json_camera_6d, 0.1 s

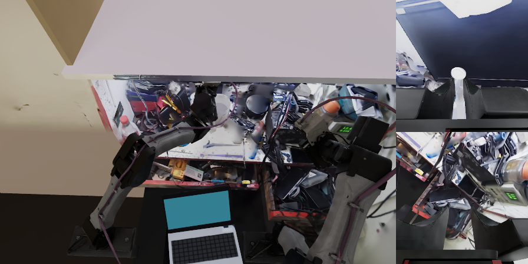R 355 55 693, -14 -20 97, 75 -67 -3, 38. L 15 -211 872, -11 -93 35, 99 -6 15, 13. Camera 1051, -1 -54 -84
{"right": {"position": [0.355, 0.055, 0.693], "rotation": [-0.652, -0.719, -0.240, 0.746, -0.665, -0.032], "gripper": 0.038}, "left": {"position": [0.015, -0.211, 0.872], "rotation": [0.114, -0.358, -0.927, 0.987, -0.064, 0.146], "gripper": 0.013}}

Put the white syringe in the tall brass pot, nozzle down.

{"right": {"position": [0.355, 0.055, 0.693], "rotation": [-0.652, -0.719, -0.240, 0.746, -0.665, -0.032], "gripper": 0.037}, "left": {"position": [0.012, -0.194, 0.911], "rotation": [0.048, -0.417, -0.907, 0.990, -0.099, 0.098], "gripper": 0.000}}
